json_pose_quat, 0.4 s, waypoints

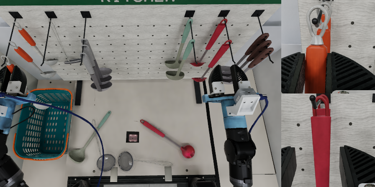R 400 -277 502, 100 2 7, 2 -100 -2, 40. L 402 384 512, 100 2 -7, 2 -100 2, 18. Camera 148 4 1021, 32 -2 -95, -2 -100 1
{"right": {"position": [0.400, -0.277, 0.502], "rotation": [0.014, -0.681, 0.000, -0.732], "gripper": 0.040}, "left": {"position": [0.402, 0.384, 0.512], "rotation": [0.000, 0.732, 0.016, 0.681], "gripper": 0.018}}

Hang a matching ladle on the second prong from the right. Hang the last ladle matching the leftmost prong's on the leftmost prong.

{"right": {"position": [0.400, -0.271, 0.493], "rotation": [0.012, -0.694, -0.012, -0.719], "gripper": 0.041}, "left": {"position": [0.407, 0.384, 0.511], "rotation": [-0.006, 0.718, 0.020, 0.696], "gripper": 0.000}}
